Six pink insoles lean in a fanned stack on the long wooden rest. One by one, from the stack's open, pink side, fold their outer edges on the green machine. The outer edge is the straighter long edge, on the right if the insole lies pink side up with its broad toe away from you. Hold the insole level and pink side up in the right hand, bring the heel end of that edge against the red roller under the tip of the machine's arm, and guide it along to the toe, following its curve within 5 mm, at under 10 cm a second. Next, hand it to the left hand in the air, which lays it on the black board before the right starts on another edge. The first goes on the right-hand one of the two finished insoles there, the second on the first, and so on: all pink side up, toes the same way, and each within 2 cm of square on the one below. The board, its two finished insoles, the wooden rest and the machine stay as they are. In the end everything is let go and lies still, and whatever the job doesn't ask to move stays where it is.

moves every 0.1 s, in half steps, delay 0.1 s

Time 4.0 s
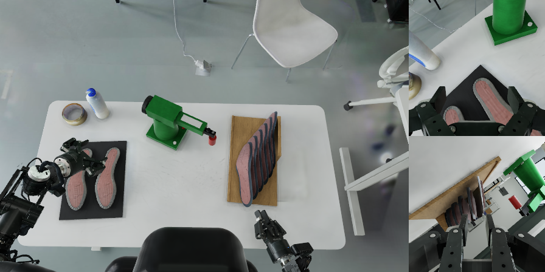C566 R560780296466526590423437489027e596716202 L413759346530572563422481559088e377699250

R484512503504502489500e461524480 L511500463485498494500e490464498
R494508502501504494500 L501498482493500501500
R493508503502502493500 L503496485492500499500
R488510504504500492500 L506500479489498496500
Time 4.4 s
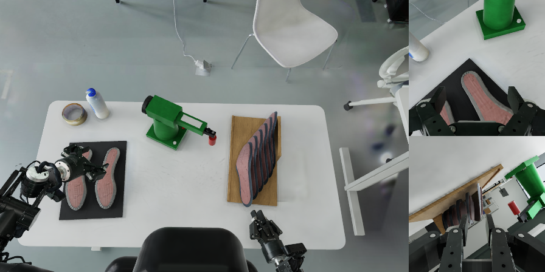C566 R557782297468526591418444488027e591720199 L415759340532576556421489560088e375694249

R490508503502500493500e471516490 L506498485492500496500
R491508505502500493500e470516488 L502498490493500498500e497476505
R494508505502502493500 L501498492493498498500e496472508
R492512506502500493500 L497494497496498498500
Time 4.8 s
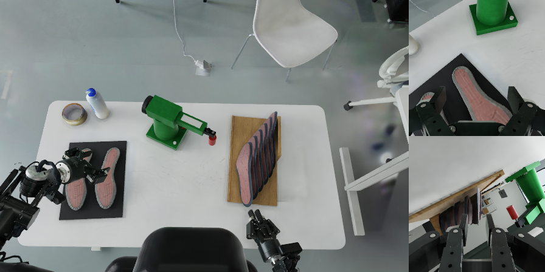C566 R555783298469526591416448486027e587722198 L416760337535579551420496560088e375692250

R494506505 L500496497
R494506505502500496500 L500500497497500500500
R493510508503498495500 L499500496496500498500
R495508507 Le499480508
